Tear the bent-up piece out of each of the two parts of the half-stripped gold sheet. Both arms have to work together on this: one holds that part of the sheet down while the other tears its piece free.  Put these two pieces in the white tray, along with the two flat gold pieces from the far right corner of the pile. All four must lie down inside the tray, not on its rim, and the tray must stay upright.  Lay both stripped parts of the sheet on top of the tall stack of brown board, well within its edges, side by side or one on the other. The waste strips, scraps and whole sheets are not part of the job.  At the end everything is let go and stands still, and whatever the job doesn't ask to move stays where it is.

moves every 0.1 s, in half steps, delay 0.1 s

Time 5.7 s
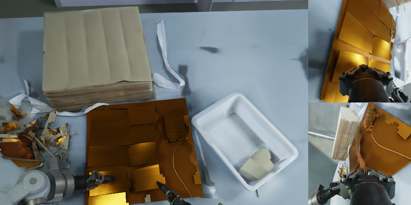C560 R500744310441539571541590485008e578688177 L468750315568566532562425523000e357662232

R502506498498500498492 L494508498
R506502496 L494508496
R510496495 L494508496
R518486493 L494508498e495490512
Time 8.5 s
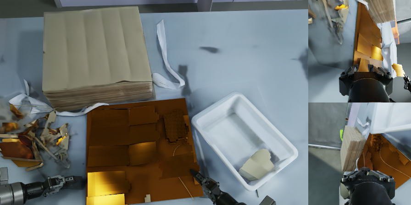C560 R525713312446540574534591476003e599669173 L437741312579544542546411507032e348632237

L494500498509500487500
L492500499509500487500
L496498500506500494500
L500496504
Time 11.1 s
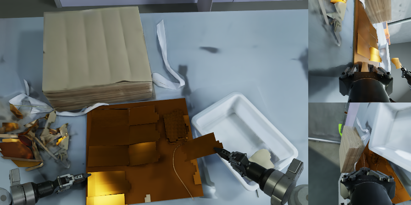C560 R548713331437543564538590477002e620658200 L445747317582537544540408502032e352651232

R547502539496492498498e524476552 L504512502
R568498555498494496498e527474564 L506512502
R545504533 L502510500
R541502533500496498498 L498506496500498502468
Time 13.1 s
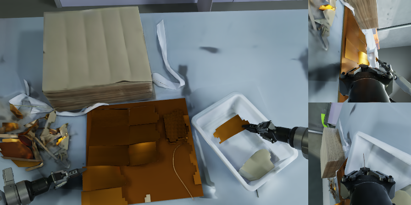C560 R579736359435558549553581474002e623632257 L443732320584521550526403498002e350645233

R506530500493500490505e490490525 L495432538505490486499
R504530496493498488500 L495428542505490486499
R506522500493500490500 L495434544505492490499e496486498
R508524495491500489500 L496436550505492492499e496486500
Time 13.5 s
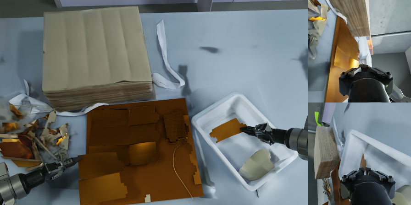C560 R580741359439564546557576470008e622632261 L441721329581514556518402498002e349641234

R507526491491498489500 L494436553504490494499
R503520492493498492500e491486519 L500456532502494496499
R503520490493498492504e491482521 L502456534504496496499
R505522488493498490500 L497450544504492496499
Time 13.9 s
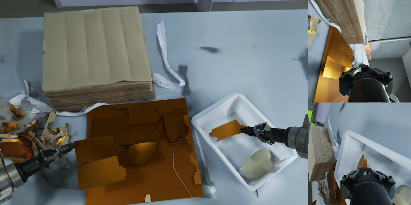C560 R582745358443570543562571466012e621630263 L438712339577512562516401499002e349637235

R505520490493498490500 L494436557504492496499
R500508498498498494500 L501454536504496498499
R498502502500498498518 L501454536504496496499
R498500500500500500518e491488517 L495448546504492496499e500496500
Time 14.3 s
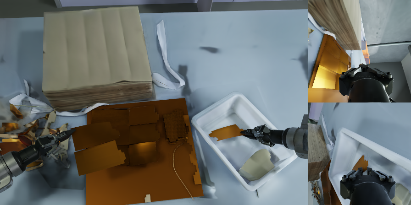C560 R582746357445572542564569465018e620629264 L437705346575511566515401499002e348635237

R498500500500500500513e491484519 L498454534504496498499
L507476510
L508490499
R506492496 L508488499
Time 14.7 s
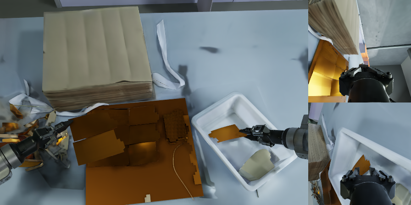C560 R582746357445572542564569465031e620627265 L436701350573510567515401499002e348634237

R513486491 L506488500
R523476486 L506488500
R525470484 L504492502
R525454484 L504494500
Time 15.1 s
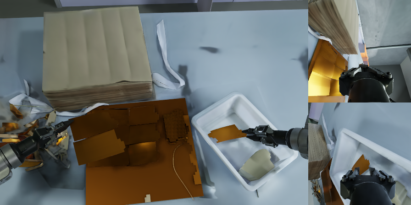C560 R586743354445572541564569465031e621624262 L436700350573509567514401498002e348634237

R525440484e514454471 L502496500
R519436489e512452473
R513442491
R508452493
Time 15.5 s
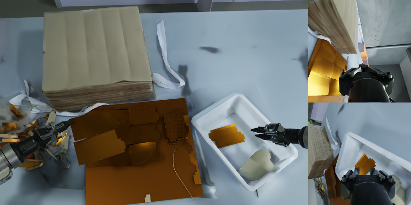C560 R589731352445572541564569465031e624618257 L437699350574509567514401498002e348634237

R508462495
R504478496
R504484496e495472508
R504484496e491468513
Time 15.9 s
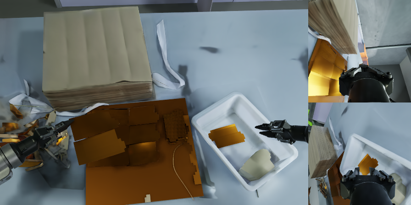C560 R590725351445572541564569465031e625613254 L437699350574509567514401498002e348634237

R506482498
R504484500
R504486498
R506488496e493476509
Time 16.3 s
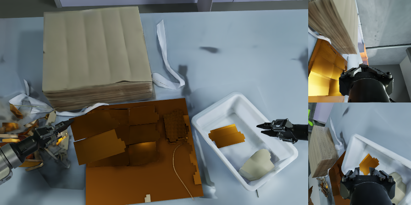C560 R591722351445572542564569466031e624609255 L437699350574509567514401498002e348634237

R506488498e491472513
R504488498
R504490500
R504496500
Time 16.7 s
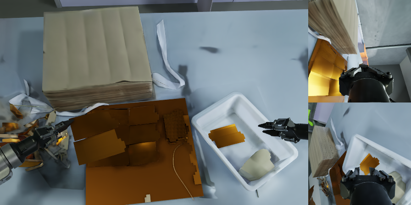C560 R591720351445572541564569466031e623607255 L437699350574509567514401498002e348634237

R504500498e495490508
R504500498e495490508
hold
hold
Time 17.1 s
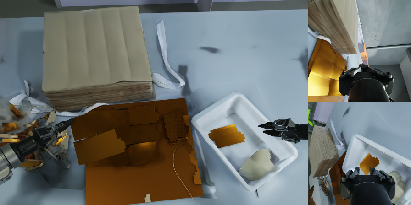C560 R591720350445572541564569465031e623606256 L437699350574509567514401498002e348634237

hold
hold
hold
hold
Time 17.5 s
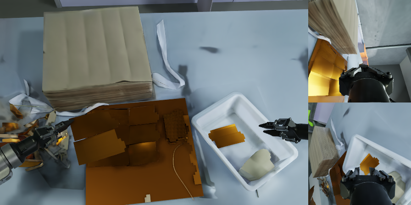C560 R592720350445572542564569465031e623606256 L437699350574509567514401498002e348634237

hold
L494500531500496500499
L488500559498492500499
L481500574498490502499
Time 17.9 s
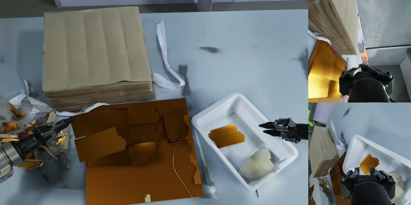C560 R592720350445572542564569465031e623606256 L436699358571510569515401499002e350641237

L481500576498490502499
L483504573498490502499
L487504545500494500499
L487504545498494500499
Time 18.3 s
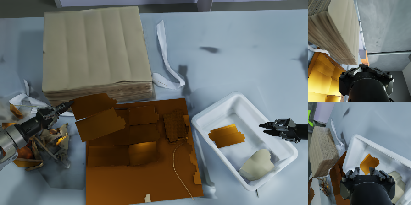C560 R592720350445572542564569465031e623606256 L433698370568510573515401500002e353651238

L486508559496492502499
L485502571498490502499
L489504545498494500499
L489506545498494500499
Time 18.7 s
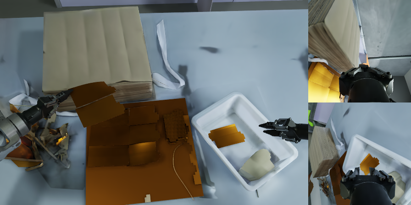C560 R592720350445572542564569465031e623606256 L431698381564512576516401502002e357658242

L486508561496492502499
L485504571498490502499
L487504545498494502499
L489510543496494502499
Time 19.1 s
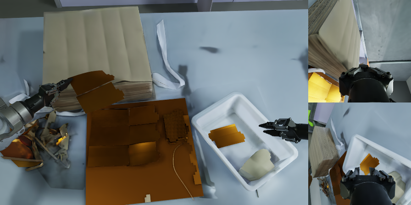C560 R592720350445572542564569465031e623606256 L429698393559513580517401504002e361664248

L486508559496492502499
L487504571498492500499
L489508545498494500499
L487510545498494502499
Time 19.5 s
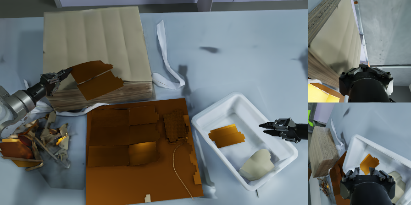C560 R592720350445572542564569465031e623606256 L427698404555514582517402506002e366668256

L486510561496492502499e523506546
L485504573496490500499e528506556
L487508545496494502499
L487510545498494502499
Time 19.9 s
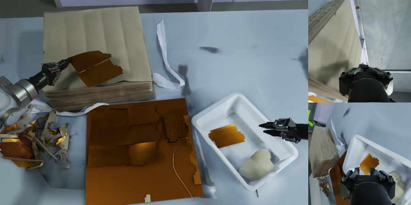C560 R592720350445572542564569465031e623606256 L425698417550516585518402508002e371670265

L486510559496492502499
L487506571496490502499
L489506545498494502499
L487510545496494502499
